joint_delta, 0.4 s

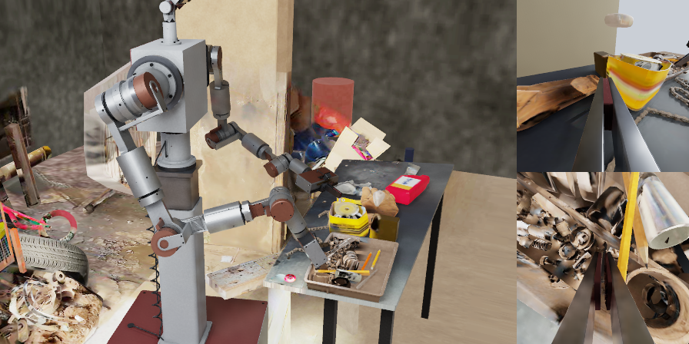R joints 115 -83 -101 -82 15 76 -12, 539 -251 22, 47 14 -87, 37 -93 5, 3. L joints -88 -68 132 -91 6 -3 -21, 564 204 97, 73 -65 -21, -67 -75 0, 0. Torso joints 112. Base. Camera 574 -1790 908, -15 93 -34, 99 16 0

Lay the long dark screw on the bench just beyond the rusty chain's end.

R498501502491501508500498 B500500500
